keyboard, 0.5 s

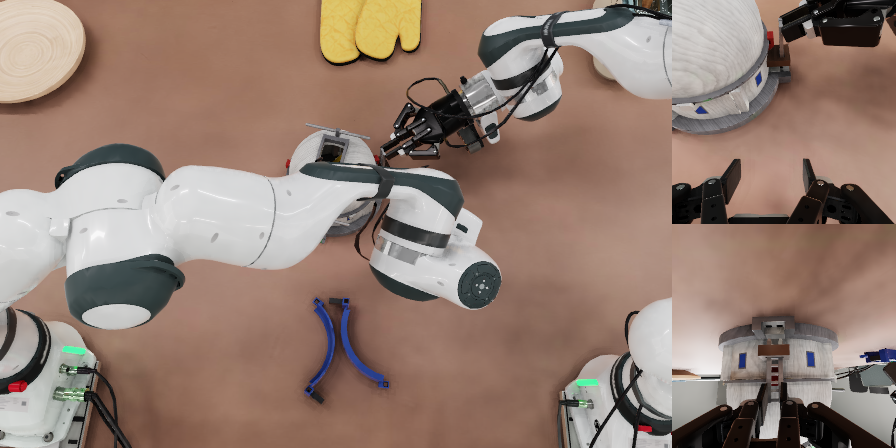R 105 1002 578, -84 40 -36, 39 0 -92, 17. L 137 1032 408, -16 82 55, 96 -1 29, 65. Camera 1090, 0 92 38, 100 0 0

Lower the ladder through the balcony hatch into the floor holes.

R> f7 x17 L> x1
